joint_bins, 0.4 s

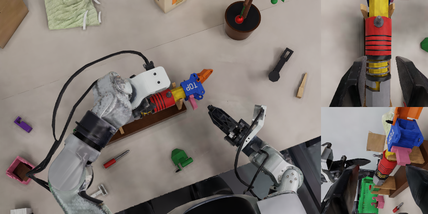R joints 17 2 -32 -28 101 63 -9, 250 -126 127, 89 46 -4, 5 -19 -98, 54. L joints -89 37 -69 16 -38 54 -60, 323 2 141, 4 -43 -90, -100 -8 0, 33. Camera 66 65 940, 28 -10 -96, -33 -94 0

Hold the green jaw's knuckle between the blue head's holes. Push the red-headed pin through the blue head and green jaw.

143 126 122 95 97 154 173 177 132 148 134 108 121 132 130 102
